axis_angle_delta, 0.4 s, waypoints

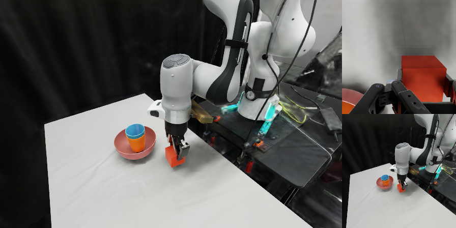R 462 12 61, 0 -1 -100, 12 99 -1, 55. Camera 698 369 528, -43 -70 -56, -84 54 -3

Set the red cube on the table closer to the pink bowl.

position: -1.0 -0.5 -1.3; rotation: 0.77 -0.21 0.60 1.0; gripper: 1.5
